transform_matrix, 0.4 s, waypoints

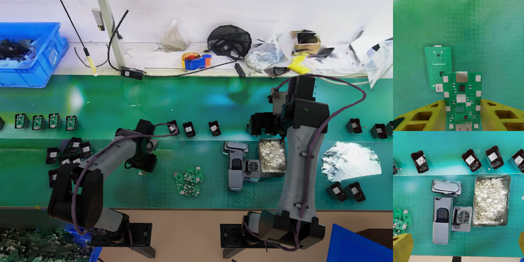R 270 -269 312, 46 2 -89, 2 -100 -2, 94. L 241 164 64, 9 -1 -100, -25 -97 -2, 30. Camera -139 -31 918, 54 0 -84, 1 -100 1
right matrix: 0.886 0.020 0.463 0.270 0.011 -1.000 0.024 -0.269 0.463 -0.016 -0.886 0.312; gripper: 0.094
left matrix: 0.965 -0.249 0.086 0.241 -0.249 -0.968 -0.005 0.164 0.085 -0.017 -0.996 0.064; gripper: 0.030

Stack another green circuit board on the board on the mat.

right matrix: 0.886 0.021 0.463 0.270 0.011 -1.000 0.024 -0.269 0.463 -0.016 -0.886 0.312
left matrix: 0.958 -0.275 0.078 0.245 -0.275 -0.961 -0.005 0.165 0.076 -0.017 -0.997 0.047; gripper: 0.024
